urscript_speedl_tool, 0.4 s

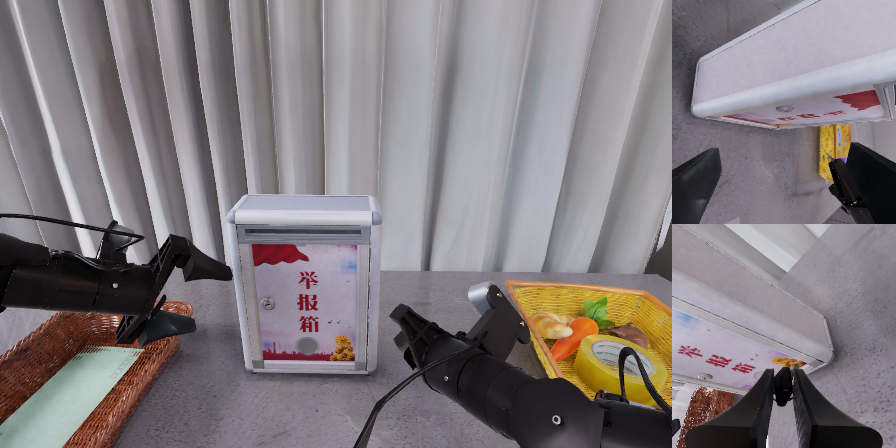R 94 320 378, -35 37 86, 62 78 -7, 13. L -171 274 408, 70 48 52, 56 -83 1, 92. Camera 461, 0 38 92, 100 0 0

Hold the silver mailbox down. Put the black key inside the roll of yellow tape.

speedl(in_tool([0.083, 0.074, -0.035, -0.20, -0.14, -0.16]), a=5) # right
rq_move(235) # right
speedl(in_tool([0.000, 0.000, -0.001, 0.01, 0.01, -0.01]), a=5) # left
rq_move(22) # left
